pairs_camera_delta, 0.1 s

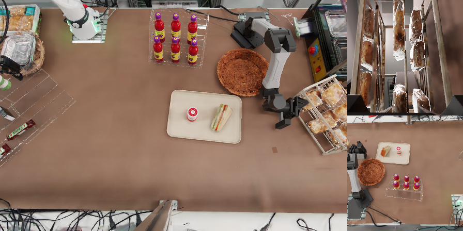R 648 -62 1033, 99 16 -2, -3 31 95, 43. Camera 1049, -1 -33 -94

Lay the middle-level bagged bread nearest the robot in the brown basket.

position x=-14 y=+7 z=+9 rotation rx=+2.0 ry=+0.1 rz=+1.9 grip=-1
